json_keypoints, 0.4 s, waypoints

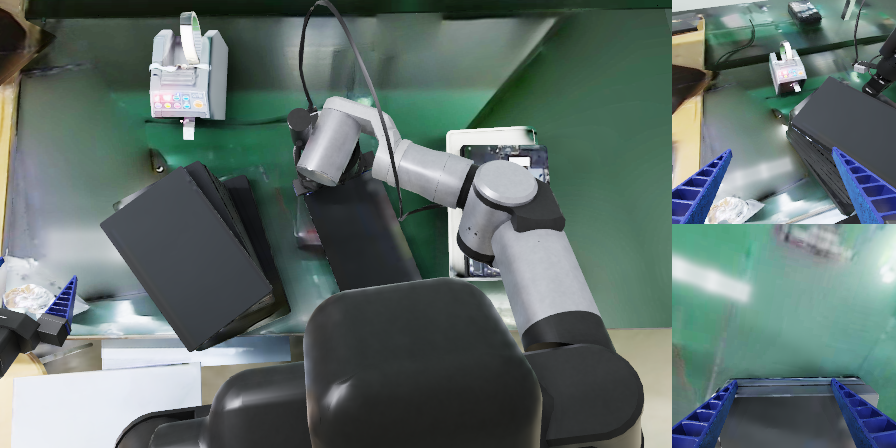R 394 -14 26, 8 2 -100, 22 -97 0, 93. L 251 414 357, 76 -32 -57, -38 -92 1, 103. Camera 133 22 1122, 16 -2 -99, -15 -99 0
{"right": {"points": [384.4, -16.2, 145.4, 381.3, 41.5, 25.9, 406.6, -69.1, 25.7]}, "left": {"points": [159.5, 451.8, 425.3, 227.1, 356.5, 357.8, 274.3, 470.5, 356.9]}}

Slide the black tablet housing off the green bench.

{"right": {"points": [371.7, -17.2, 142.5, 362.9, 39.4, 22.7, 390.7, -71.1, 22.6]}}
